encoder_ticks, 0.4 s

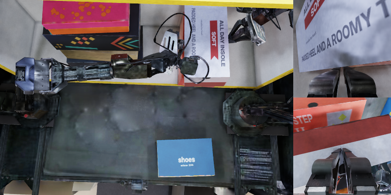R joints -84 -18 16 39 99 -73, 216 -305 290, -20 59 -78, -96 2 26, 0. L joints 9 29 -28 47 48 8, 210 -144 266, 64 -57 -52, -61 4 -79, 0. Camera -147 -29 989, 20 1 -98, 4 -100 0
1093,1843,2229,2492,3174,1212,0,2146,2378,1729,2588,2598,2140,0

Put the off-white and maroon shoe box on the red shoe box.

1071,1945,2216,2502,3156,1143,0,2163,2427,1675,2592,2535,2140,0
